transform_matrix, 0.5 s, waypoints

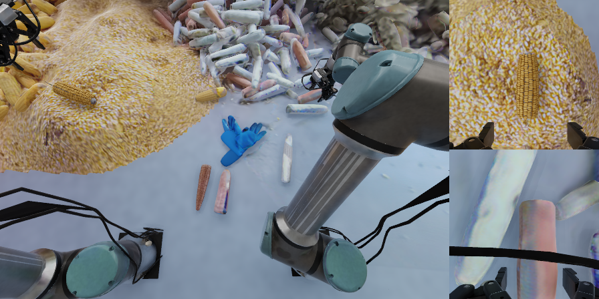R 671 -452 29, 0 0 -100, 92 38 0, 69. L 575 579 321, 2 7 -100, -94 34 1, 88. Camera 93 0 753, 38 -2 -93, -1 -100 1
right matrix: -0.383 0.924 -0.003 0.671 0.924 0.383 0.000 -0.452 0.001 -0.003 -1.000 0.029; gripper: 0.069
left matrix: -0.339 -0.940 0.017 0.575 -0.938 0.340 0.065 0.579 -0.067 0.006 -0.998 0.321; gripper: 0.088

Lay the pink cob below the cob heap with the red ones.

right matrix: -0.383 0.924 -0.003 0.671 0.924 0.383 0.000 -0.452 0.001 -0.003 -1.000 0.024; gripper: 0.014
left matrix: -0.340 -0.940 0.018 0.575 -0.938 0.340 0.066 0.579 -0.068 0.005 -0.998 0.321; gripper: 0.087
